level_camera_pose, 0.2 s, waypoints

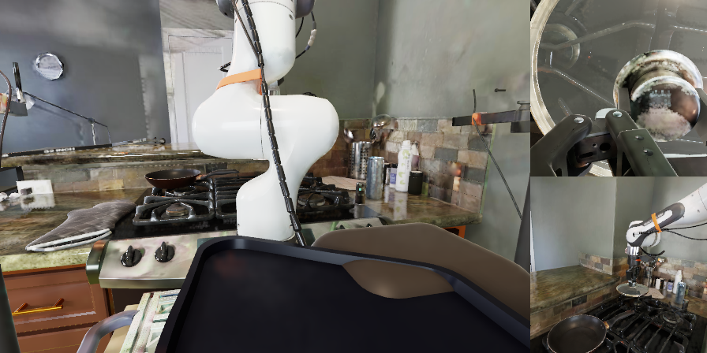R 16 110 1116, 0 100 -2, -95 0 -32, 44. Camera 295, 0 20 98, 100 2 0
R504527529500600498405500468044

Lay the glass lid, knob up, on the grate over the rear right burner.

R513530534501600499406500467003
